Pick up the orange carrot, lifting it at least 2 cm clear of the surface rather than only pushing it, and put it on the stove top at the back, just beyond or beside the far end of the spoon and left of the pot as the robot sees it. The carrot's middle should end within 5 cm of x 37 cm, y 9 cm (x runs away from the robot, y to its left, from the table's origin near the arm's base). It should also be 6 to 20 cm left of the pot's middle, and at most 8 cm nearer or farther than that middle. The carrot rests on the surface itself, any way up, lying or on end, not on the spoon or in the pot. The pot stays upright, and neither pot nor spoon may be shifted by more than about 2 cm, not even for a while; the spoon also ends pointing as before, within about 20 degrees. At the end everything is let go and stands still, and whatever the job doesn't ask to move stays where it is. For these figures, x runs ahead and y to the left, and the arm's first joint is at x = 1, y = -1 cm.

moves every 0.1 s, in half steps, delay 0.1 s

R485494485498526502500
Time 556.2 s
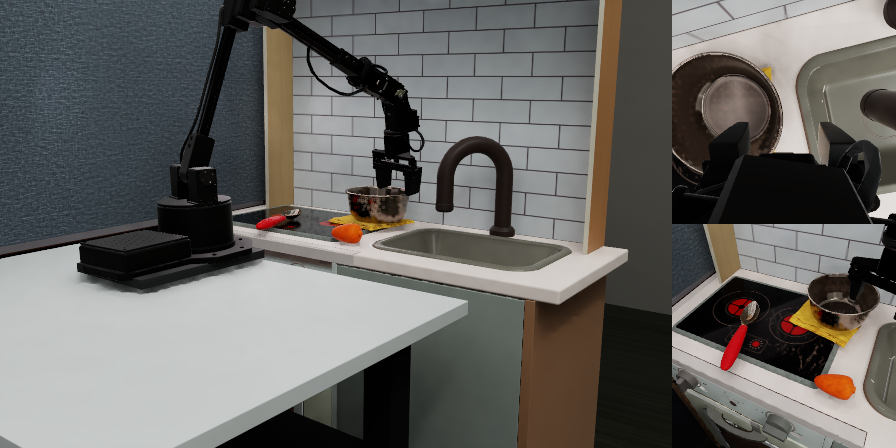C511 R528544550509598515438494578055

R465490470498552509500
R460488463496570511500
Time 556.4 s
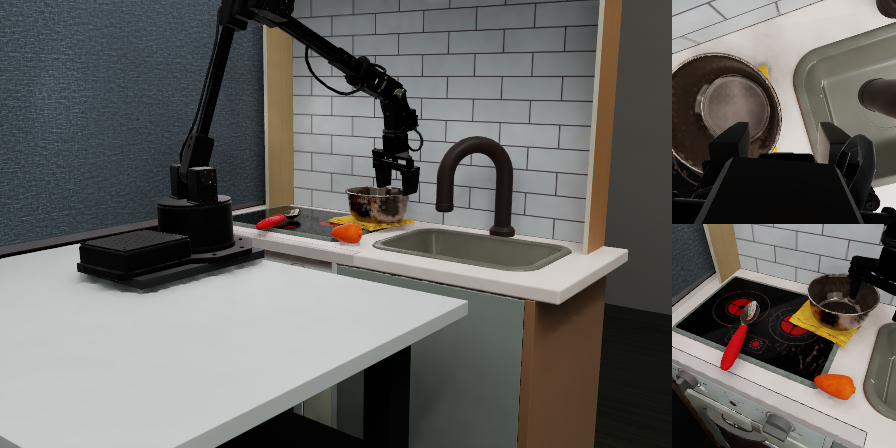C511 R525543548509599513452493588055

R460492465496578511500
R462498467496580511500
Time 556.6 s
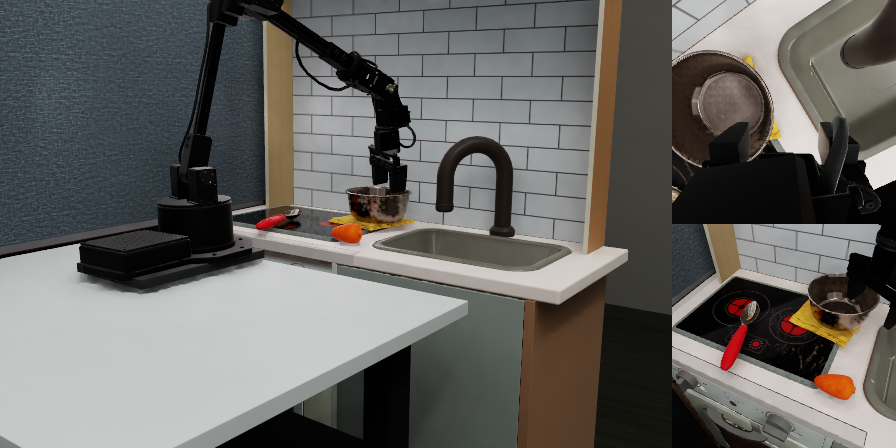C511 R522542544510599510480493598055

R462502465497582513500
R462510465495582513500
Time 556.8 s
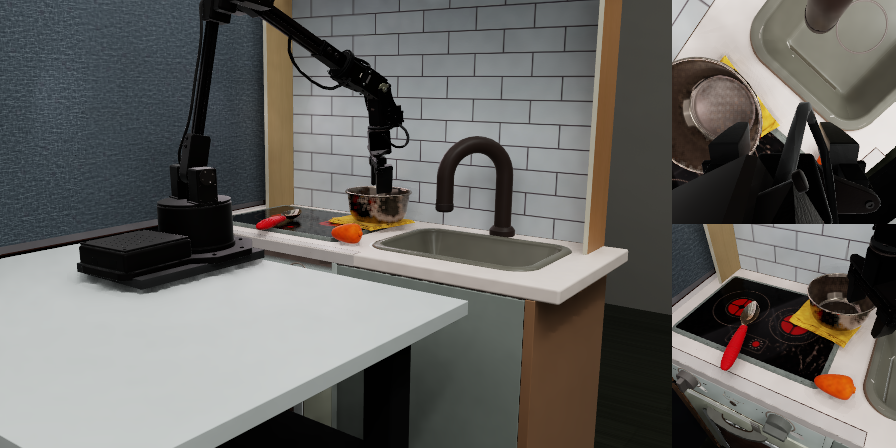C511 R519542542509599507509492599055

R460516463495582515500
R462522463495568513500
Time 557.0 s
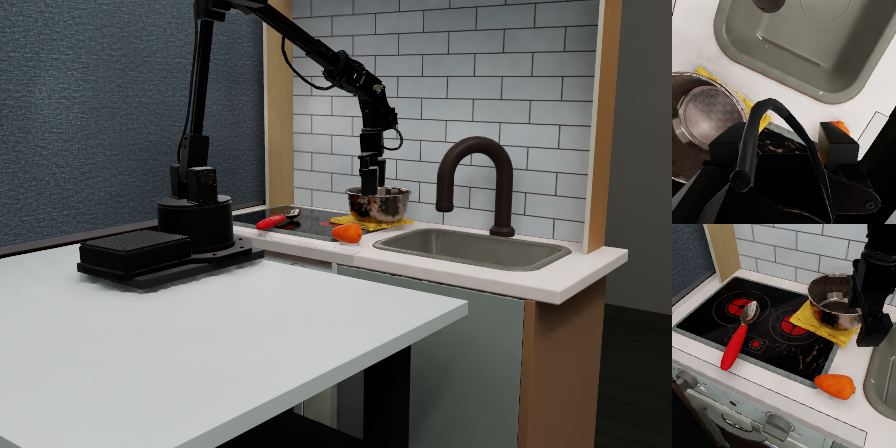C511 R515544538506600504538495592055

R464522463496558511500
R477514478499532506500
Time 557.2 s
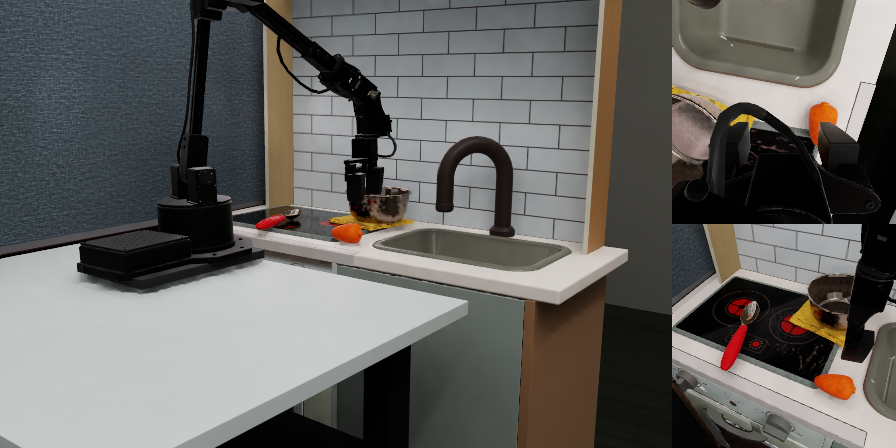C511 R511546534502600501556499583055

R490506490499510504500
hold
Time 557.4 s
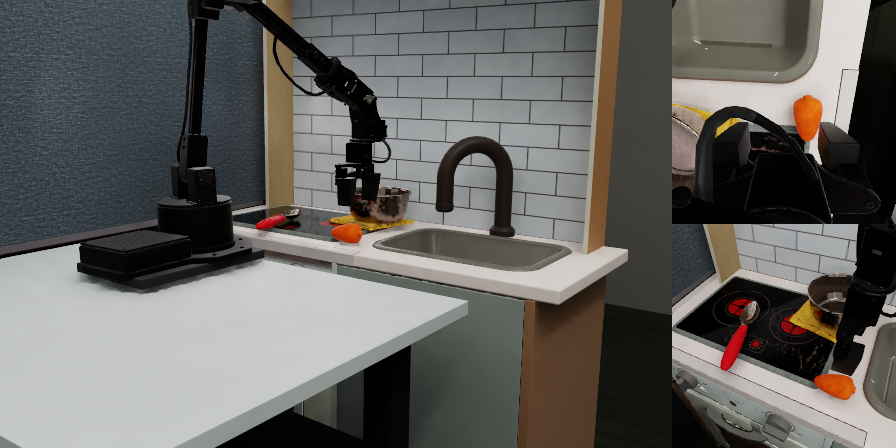C511 R510546533501600500558500581055

hold
R496500499
hold
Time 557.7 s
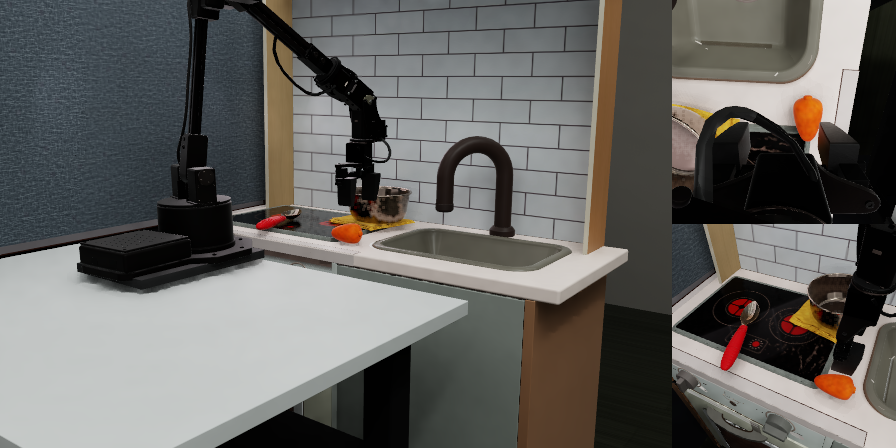C511 R510546533501600500559500581055

R496502499
hold
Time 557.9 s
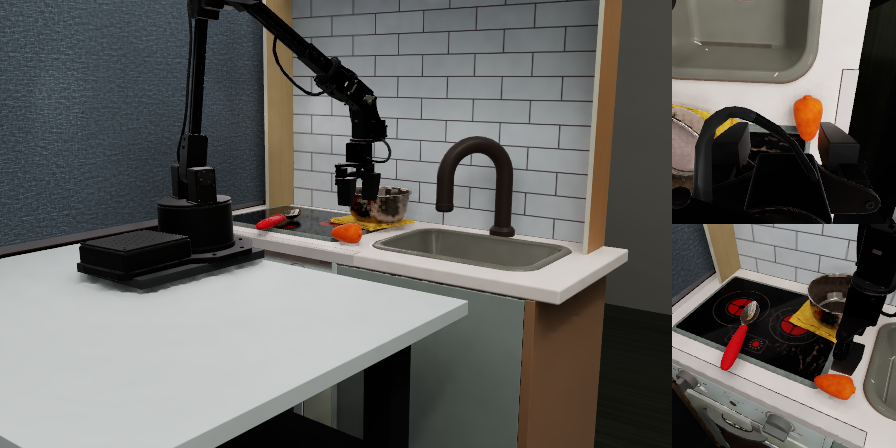C511 R510547533501600500559500581055

R487516486
R478530474
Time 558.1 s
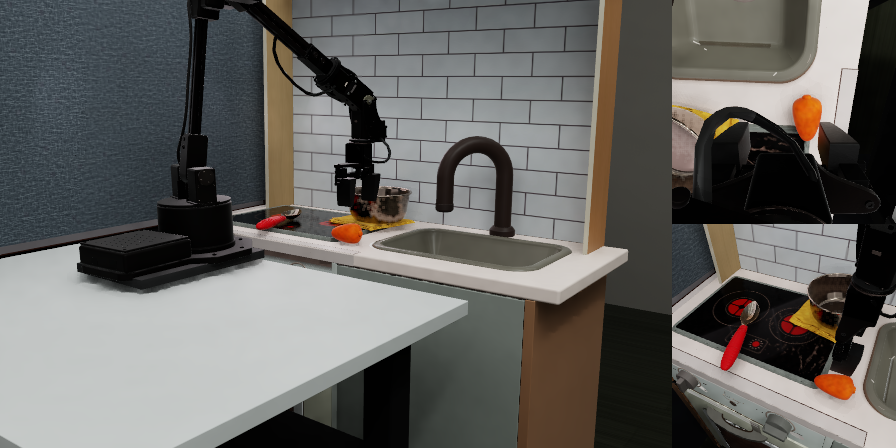C511 R509548532500600500559500581055

R479546476
R486554482
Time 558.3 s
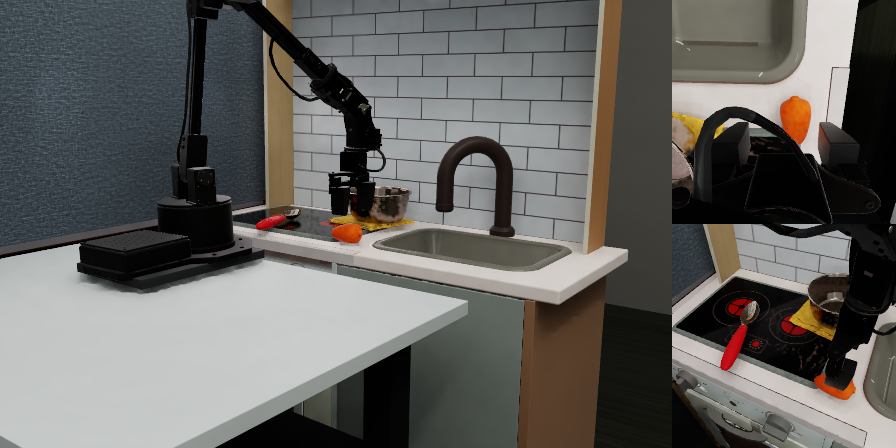C511 R507551530501600500561499579055

R492550491
R493544495
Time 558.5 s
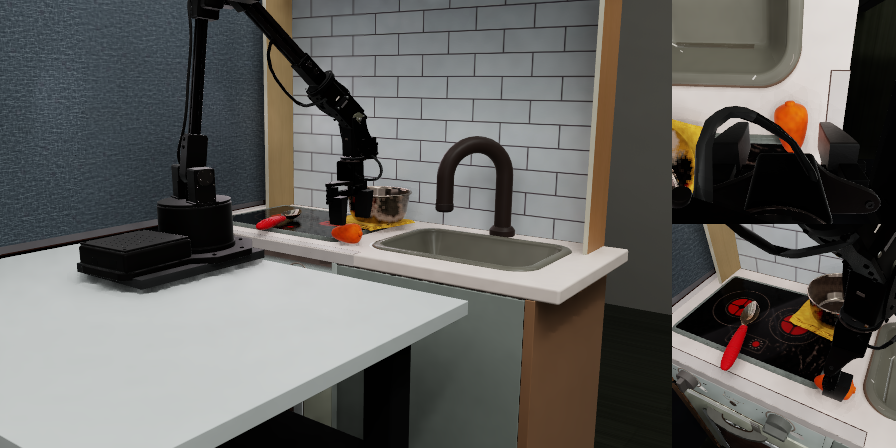C511 R507555529503600501560498580055

R498534498
R498526498
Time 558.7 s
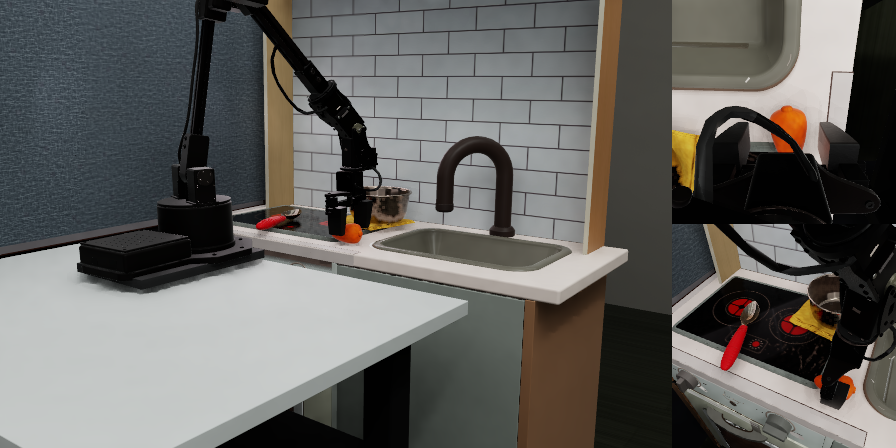C511 R507558529502600501560498580055

R498516498
R498508500
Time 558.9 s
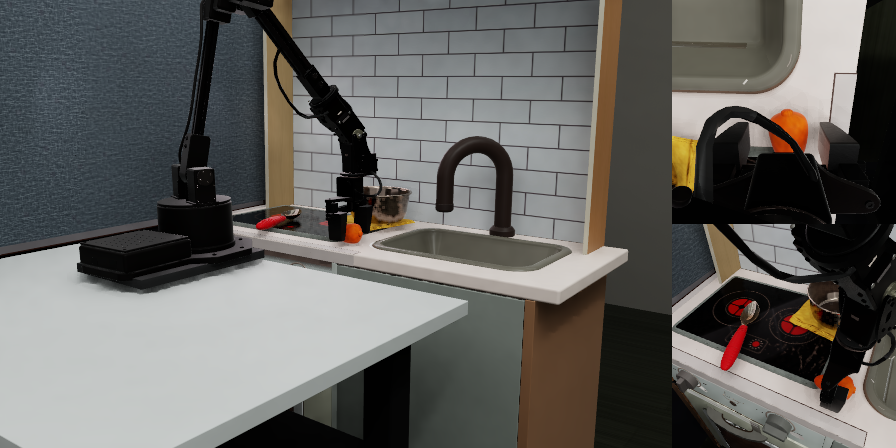C511 R507560529502600500560498580055

R498506500
R498506500
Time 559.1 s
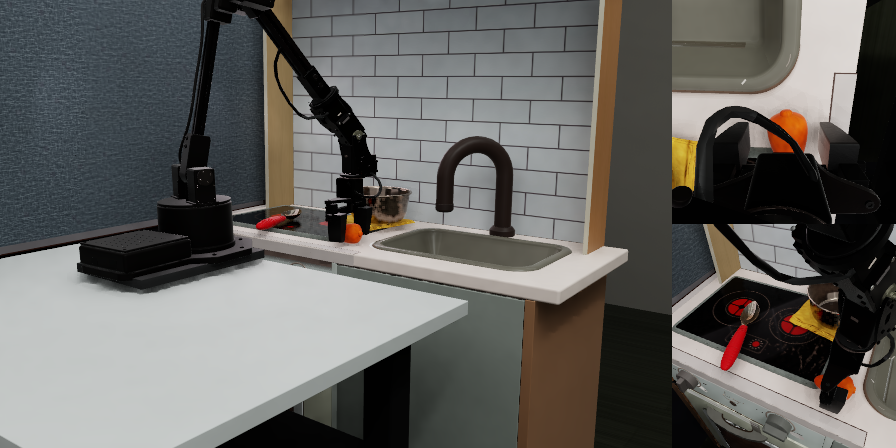C511 R507560529502600500560498580055

R498506500
R498506500
R500504500
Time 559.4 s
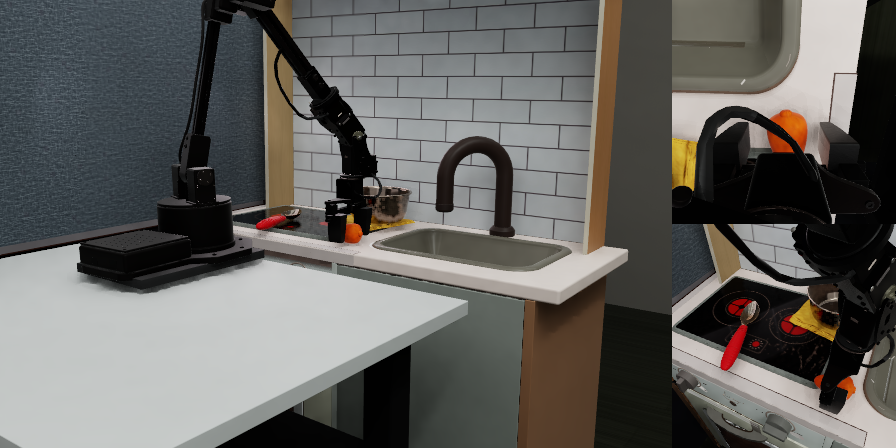C511 R507560529502600500560499580055

hold
hold
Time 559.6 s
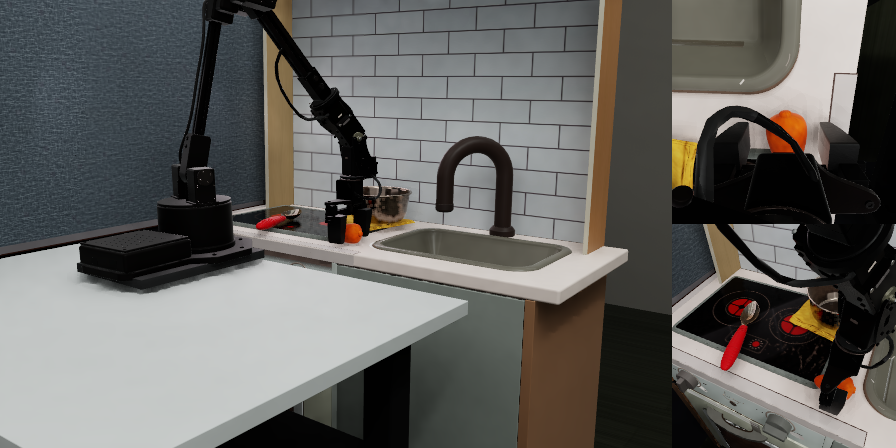C511 R507560529501600500560499580055

hold
hold
R500500500500500500464
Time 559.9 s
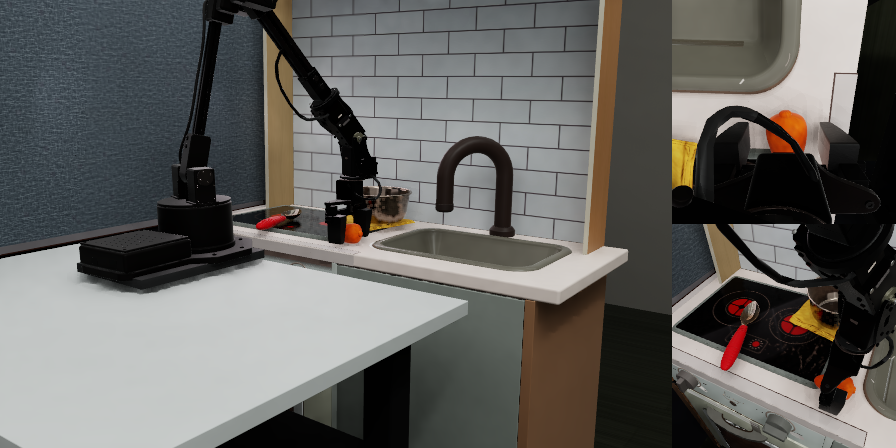C511 R507560529501600500560499580055

R500500500500502500464
R500500500500500500477
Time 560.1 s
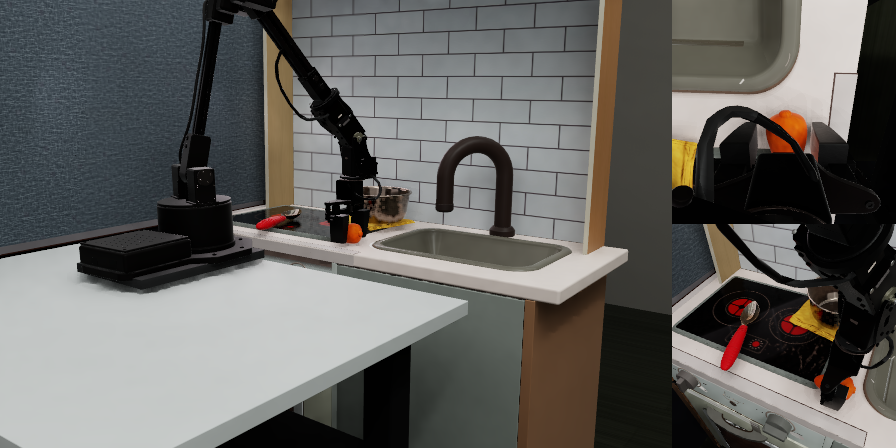C511 R507560529501600500560499580031

R500500500500500500489
R500500500500502500489
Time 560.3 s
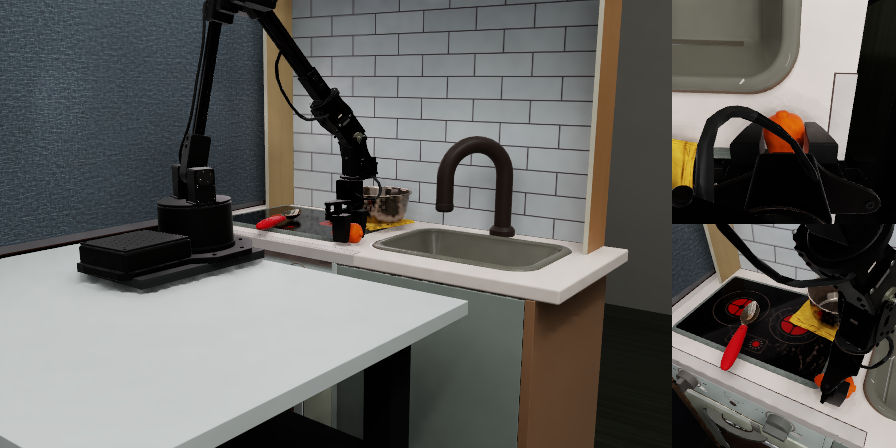C511 R507560529501600500560499580030

R500500500500500500489
R500488500
R500476500
R501454506
R500436510
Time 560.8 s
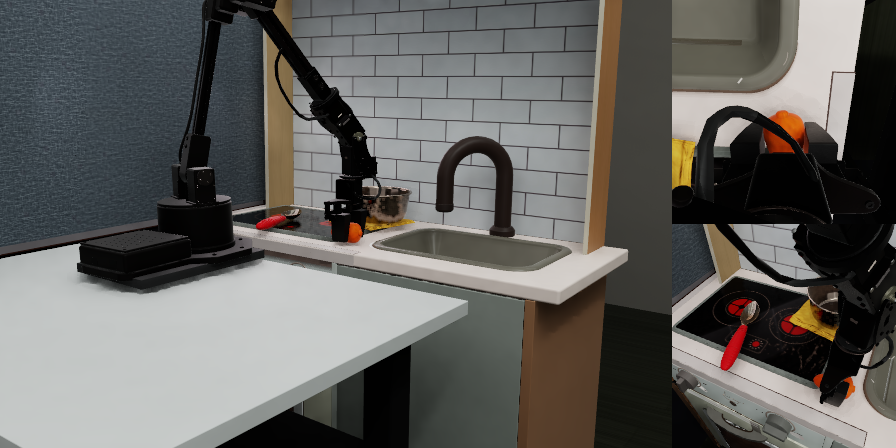C511 R505559528499600499560502580030

R500440518
R502452528503500493490
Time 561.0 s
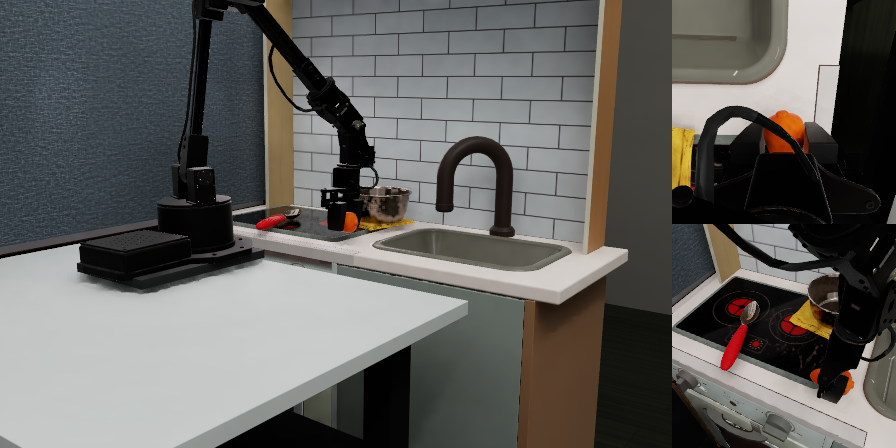C511 R505553528498600499561502579030

R500472520
R502486510
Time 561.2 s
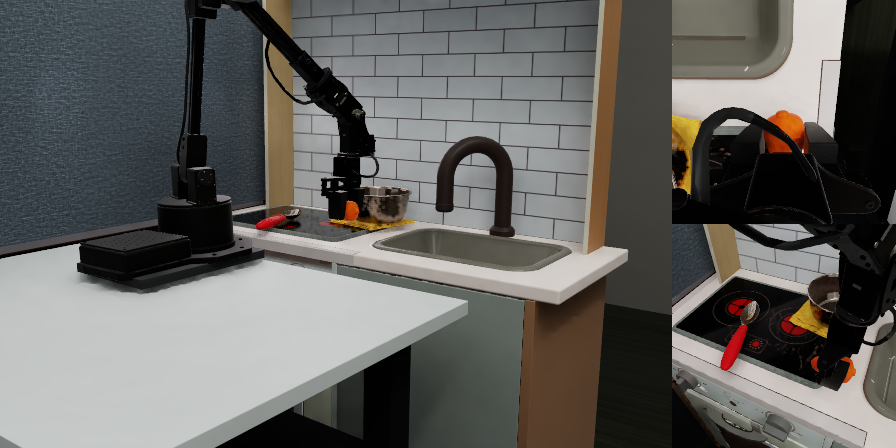C511 R505551530499600499561501579030

R503492504
R503492504
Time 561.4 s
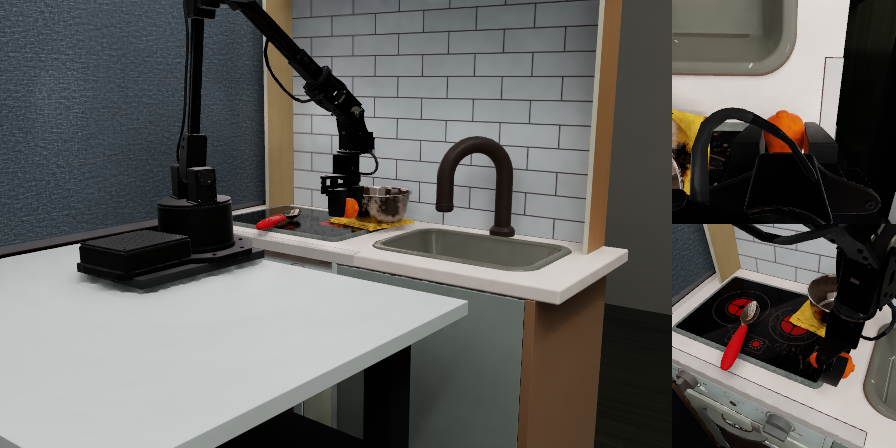C511 R505551530500600499561501579030

R500492502
R503492504
R502494502
R500496502
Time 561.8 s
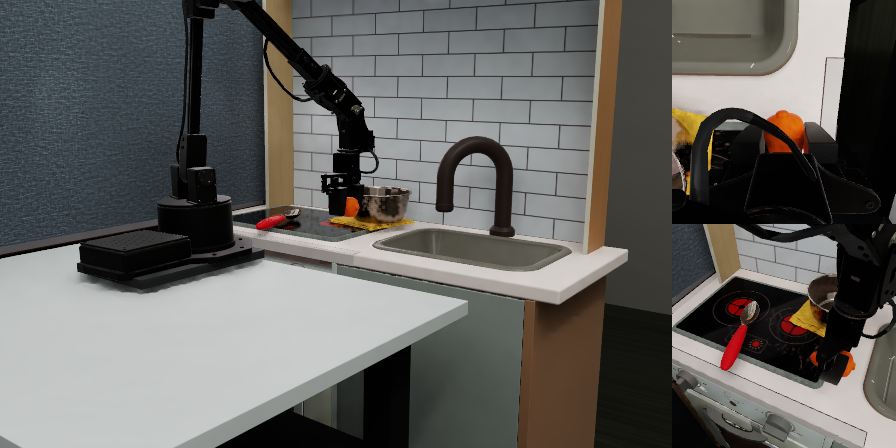C511 R505550531500600500561500579030

hold
hold
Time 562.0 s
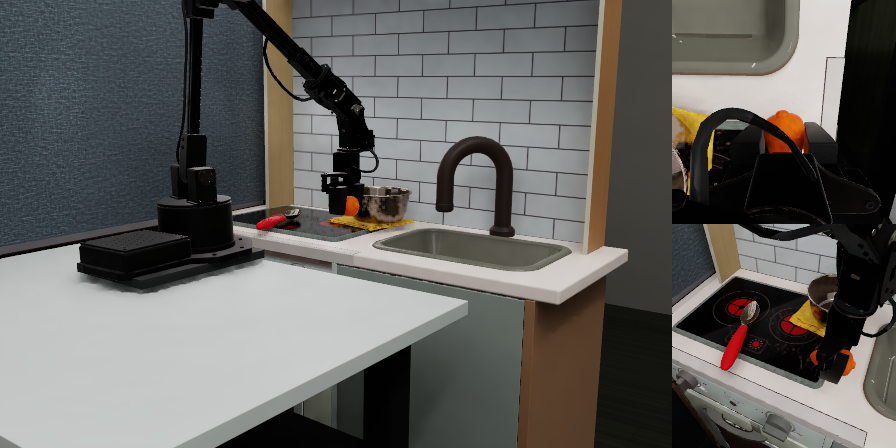C511 R505550531500600500561500579030

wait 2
R488498519500496500490
R475496538500494500490
R457492570500484500490
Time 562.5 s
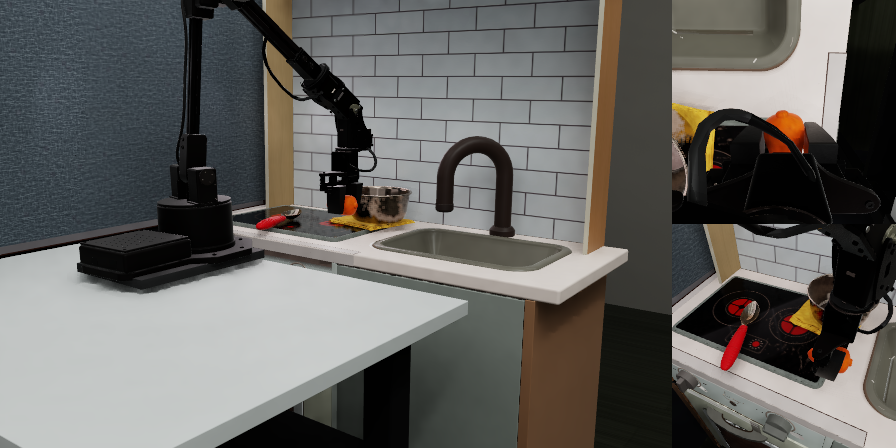C511 R503550534500600500560500580030

R445490591500476500490
R447492609500468500490
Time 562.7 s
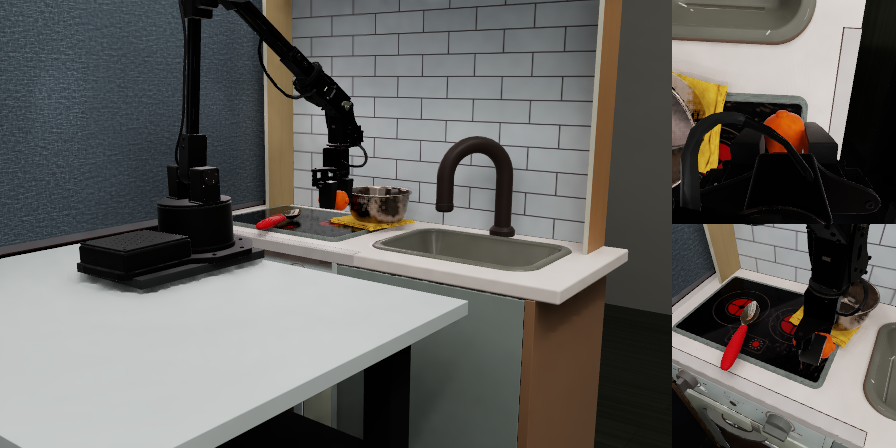C511 R498548543501600500554499584030

R452496614498466502490
R473504618498468502490
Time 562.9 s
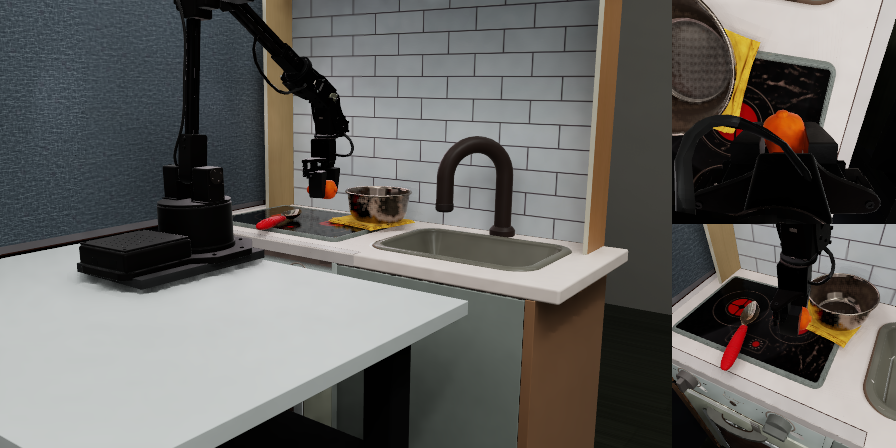C511 R495545554502600502544497590030

R488512619496470503490
R507526611498480502490
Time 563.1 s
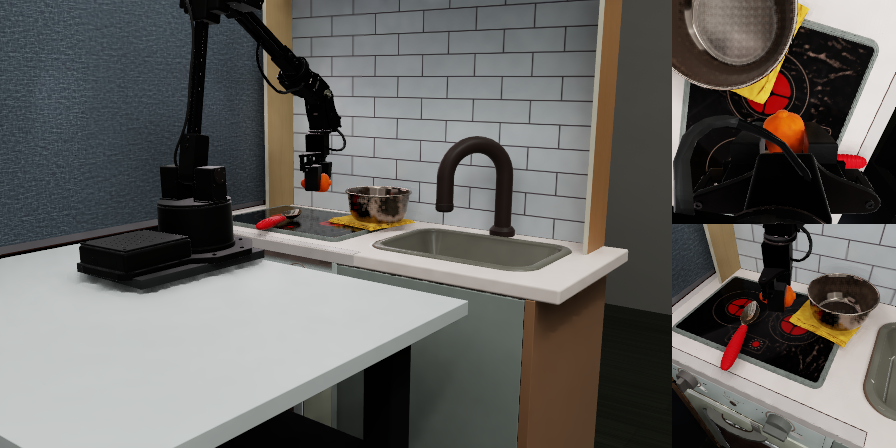C511 R494545567502600502536497593030

R515540601496488503490
R512556565496494503490
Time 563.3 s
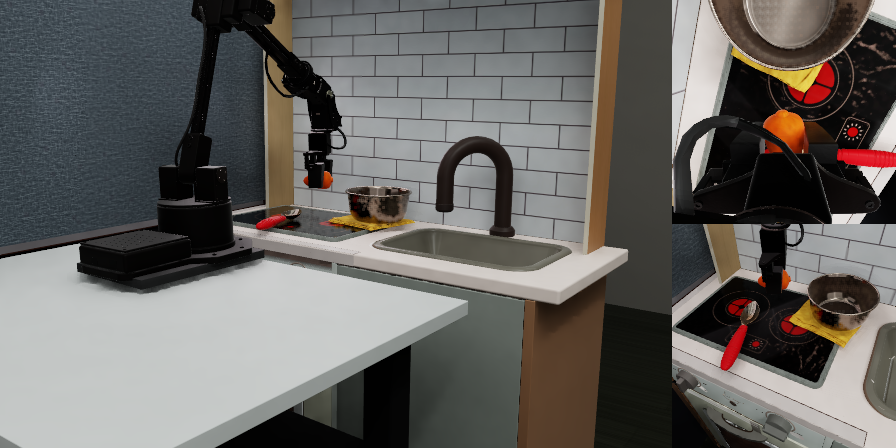C511 R496547577502600502531497595030

R505566536
R500558512
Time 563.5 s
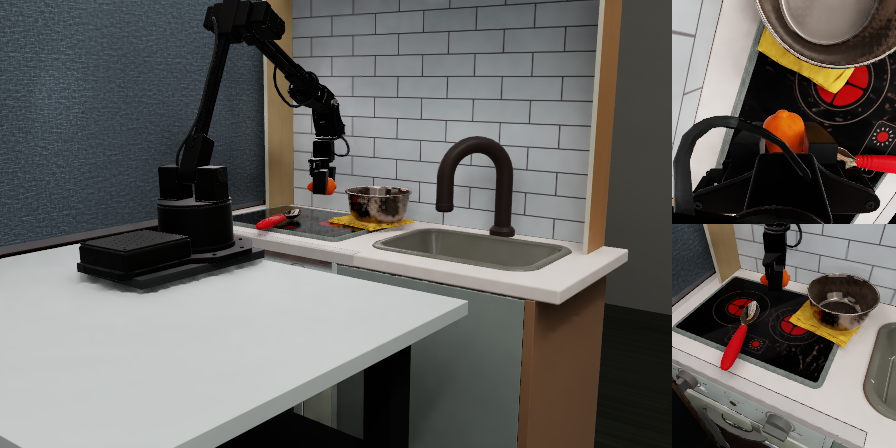C511 R496552581501600500530500596030

R499548506
R500536502
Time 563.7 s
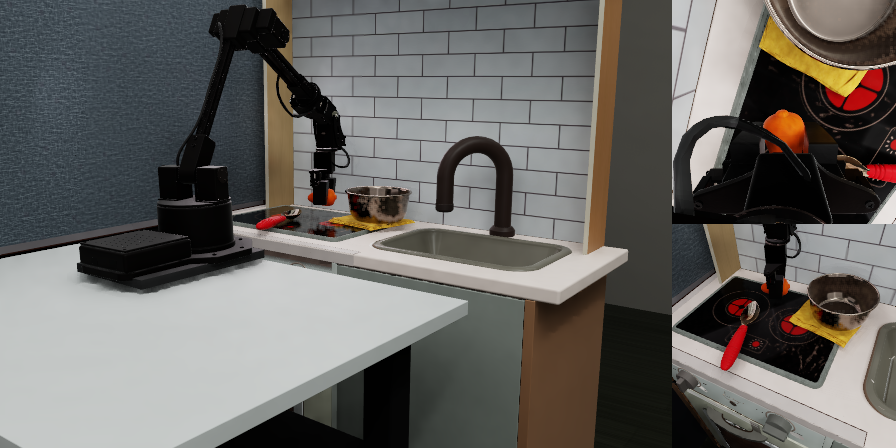C511 R497556582501600500529500596030

R498528498
R498522498
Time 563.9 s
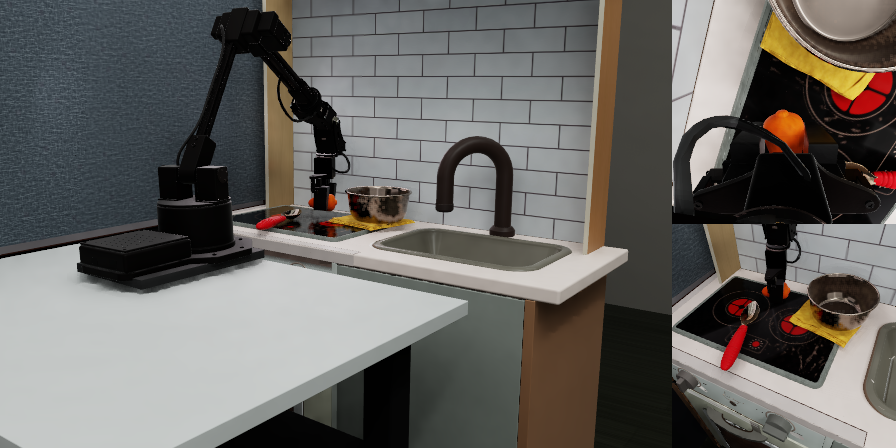C511 R497558582501600500529499596030

R498514498
R498510498
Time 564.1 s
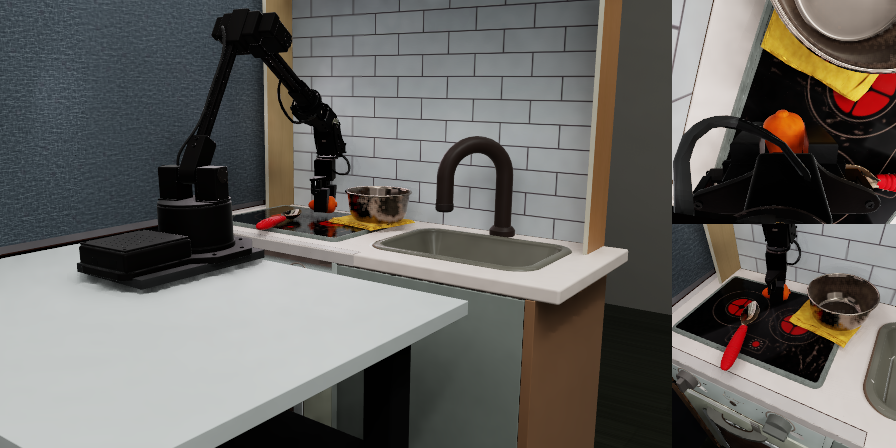C511 R497558582501600500529500596030

R498510498
R500510498
R500510498
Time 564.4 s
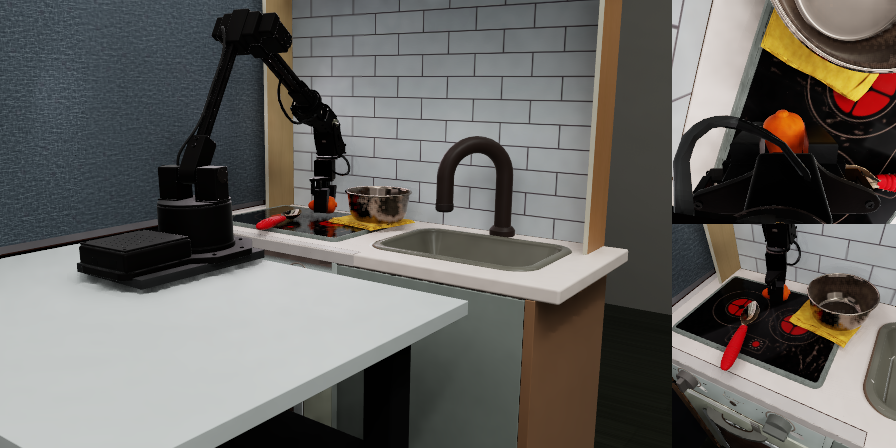C511 R497558582501600500529499596030

R498508498
R500506498
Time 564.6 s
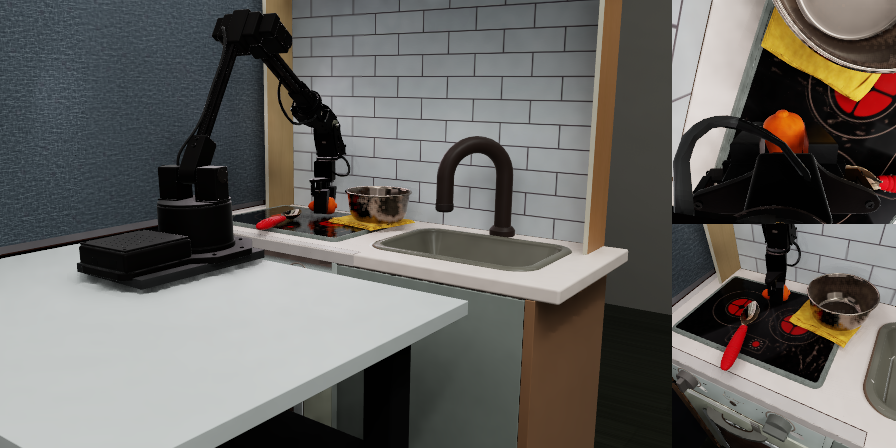C511 R497559582501600500530499596030

hold
hold
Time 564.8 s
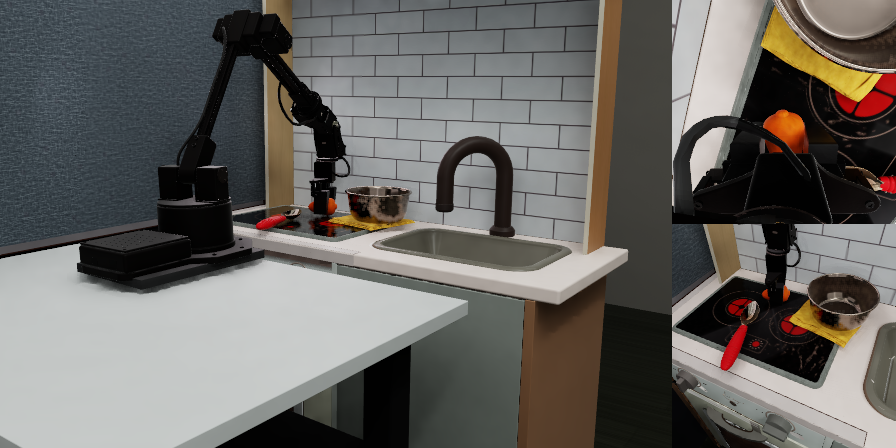C511 R497559582501600500530499596030

R500502500498500500517
R500500500500500500517
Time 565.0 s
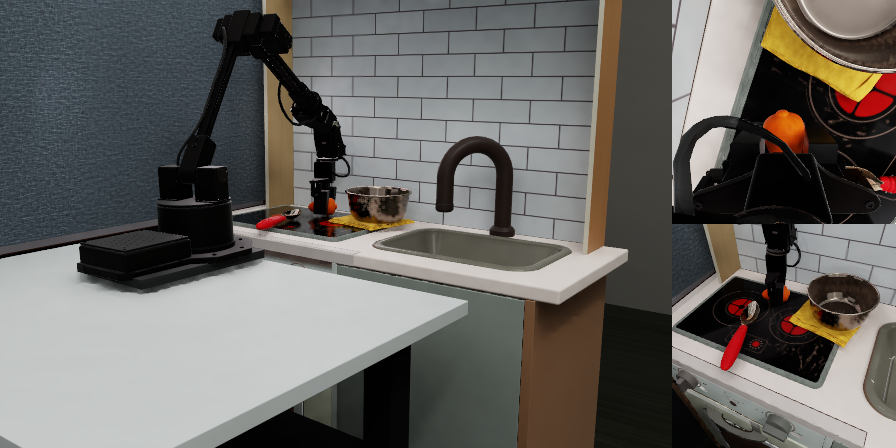C511 R497559582501600500530499595033

R500502498498500500513
hold
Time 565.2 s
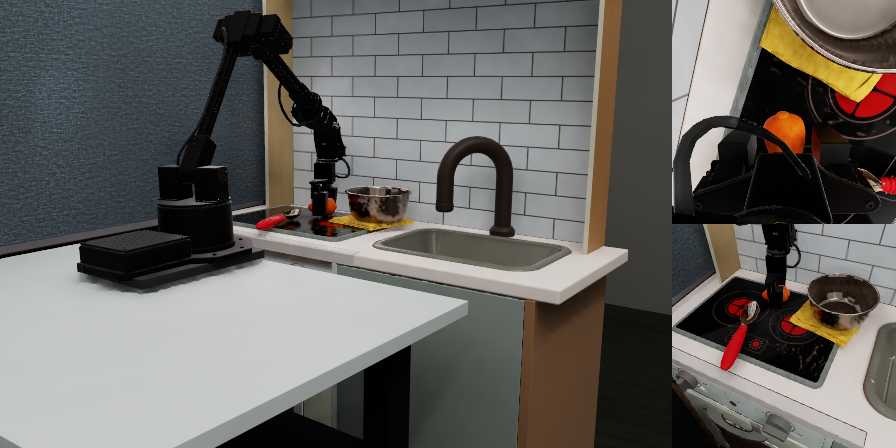C511 R497559582501600500530500595046

hold
hold
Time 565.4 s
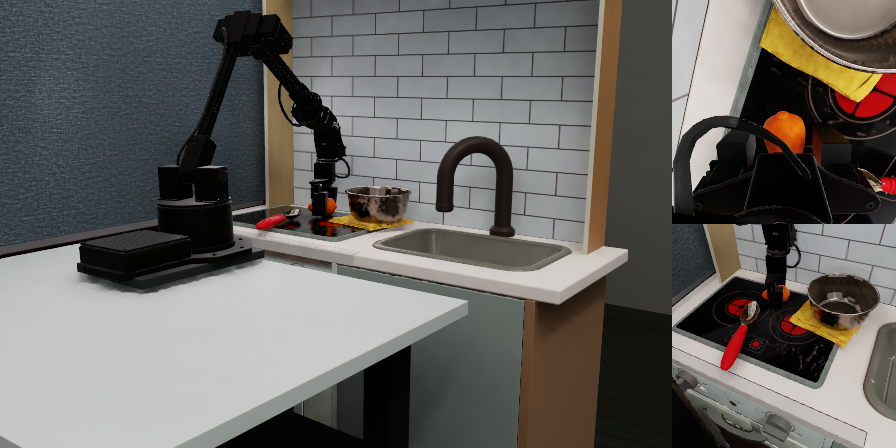C511 R497559582501600500530500595046

hold
R500484498
R500466500
R497434496
R495406495
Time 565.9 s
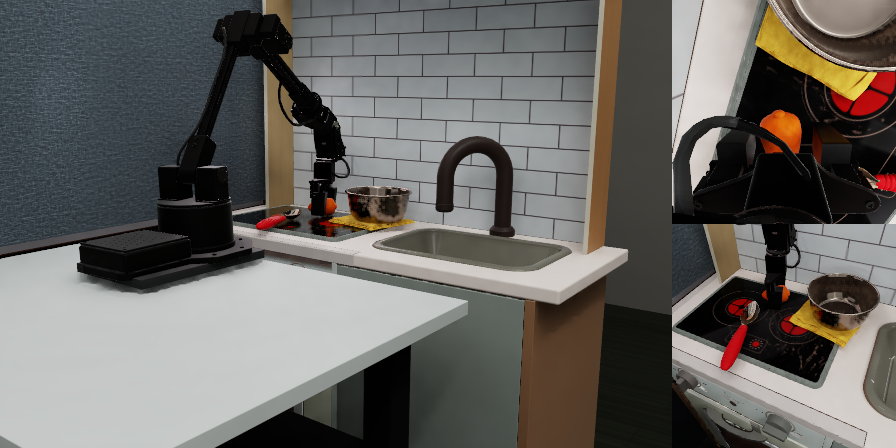C511 R496557581499600497530503595046

R494406493505500497500
R490426490505500497500
